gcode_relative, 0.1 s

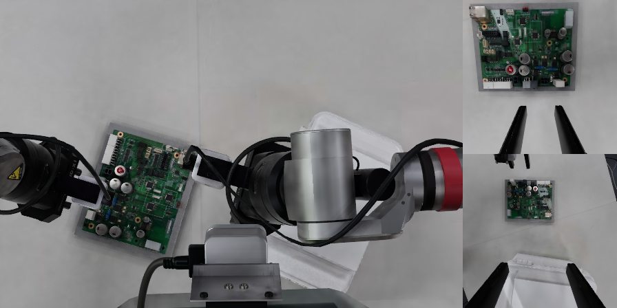R 226 -30 185, 11 30 -95, 95 -32 1, 86. L 253 256 56, -8 -26 -96, -95 32 -1, 41. Camera 124 2 1175, 15 -1 -99, -4 -100 0

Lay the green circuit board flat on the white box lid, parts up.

T1 G91 G1 X3.3 Y16.6 Z-8.1 A-0.9 B0.1 C0.0 S87.0
T2 G91 G1 X0.0 Y0.0 Z0.0 A0.0 B0.0 C0.0 S41.2
